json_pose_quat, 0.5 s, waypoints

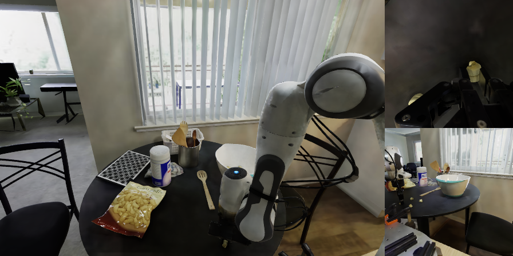R 331 246 17, 1 0 -100, 54 84 0, 17. Camera -89 521 736, 87 -26 -42, -28 -96 2
{"arm": {"position": [0.331, 0.246, 0.017], "rotation": [0.005, 0.283, 0.959, -0.001], "gripper": 0.017}}

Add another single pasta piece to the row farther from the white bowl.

{"arm": {"position": [0.334, 0.241, 0.040], "rotation": [0.004, 0.285, 0.959, 0.000], "gripper": 0.032}}
